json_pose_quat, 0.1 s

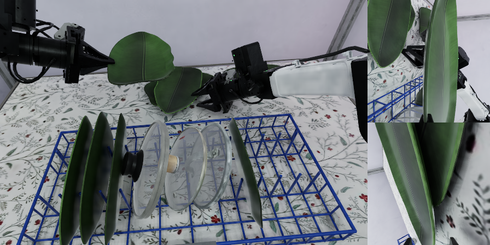R 553 -66 36, 34 80 -50, -32 -41 -86, 35. L 500 143 210, 30 -86 -42, 5 -42 91, 2. Camera 37 -11 486, 69 -1 -73, -6 -100 -3
{"right": {"position": [0.553, -0.066, 0.036], "rotation": [0.494, -0.836, 0.232, -0.065], "gripper": 0.035}, "left": {"position": [0.500, 0.143, 0.210], "rotation": [0.529, 0.835, 0.101, 0.113], "gripper": 0.002}}

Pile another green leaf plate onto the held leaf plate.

{"right": {"position": [0.557, -0.055, 0.026], "rotation": [0.489, -0.836, 0.241, -0.066], "gripper": 0.036}, "left": {"position": [0.501, 0.144, 0.209], "rotation": [0.528, 0.835, 0.103, 0.113], "gripper": 0.000}}
